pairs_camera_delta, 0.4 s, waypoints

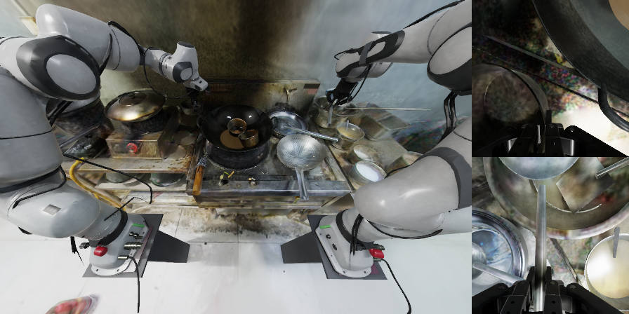R 595 -311 820, 6 52 85, 86 41 -31, 15. L -269 -313 872, -14 52 84, 36 82 -44, 7. Camera 645, 0 -63 -77

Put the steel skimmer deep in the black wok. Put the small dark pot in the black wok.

R: position x=+4 y=-3 z=-7 rotation rx=+0.3 ry=+0.8 rz=-1.3 grip=-15 | L: position x=+1 y=-2 z=-9 rotation rx=-1.5 ry=+1.6 rz=+0.7 grip=-7
